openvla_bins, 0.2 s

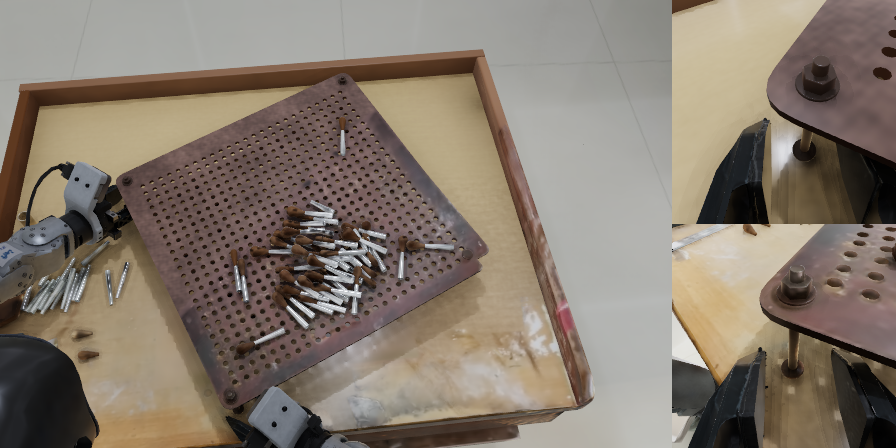R -117 232 754, -79 -25 56, 54 -72 44, 35. L -311 -44 921, 48 -45 75, 85 45 -27, 35. Camera 788, 0 -52 -86

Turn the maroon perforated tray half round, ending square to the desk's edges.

125 127 129 128 128 129 115 131 125 130 128 128 128 115
